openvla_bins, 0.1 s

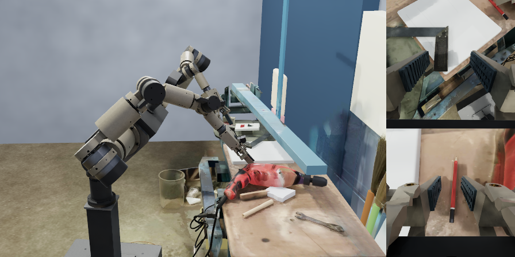R 240 137 1785, 66 71 22, -5 34 -94, 29. L 160 -17 2011, 50 86 -7, -59 28 -76, 57. Base. Camera 782, 0 -94 -34

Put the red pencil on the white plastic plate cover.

129 128 128 128 128 128 101 128 128 128 128 128 128 194 128 128 128
